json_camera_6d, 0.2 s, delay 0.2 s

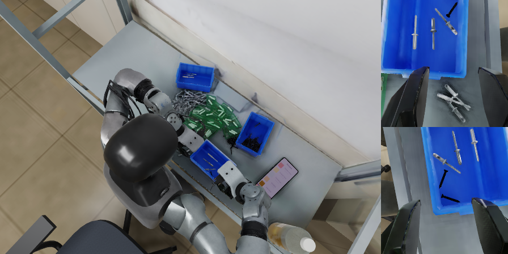R 107 170 773, -40 -10 91, 77 -58 27, 39. L 5 82 801, 43 65 63, -66 70 -28, 38. Camera 881, 0 -30 -95
{"right": {"position": [0.107, 0.170, 0.773], "rotation": [-0.497, -0.810, -0.312, 0.770, -0.578, 0.272], "gripper": 0.039}, "left": {"position": [0.005, 0.082, 0.801], "rotation": [0.619, 0.295, -0.728, -0.660, 0.698, -0.278], "gripper": 0.038}}

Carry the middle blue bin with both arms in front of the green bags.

{"right": {"position": [0.122, 0.162, 0.767], "rotation": [-0.503, -0.800, -0.327, 0.768, -0.587, 0.255], "gripper": 0.040}, "left": {"position": [0.007, 0.067, 0.798], "rotation": [0.615, 0.280, -0.737, -0.659, 0.695, -0.286], "gripper": 0.040}}
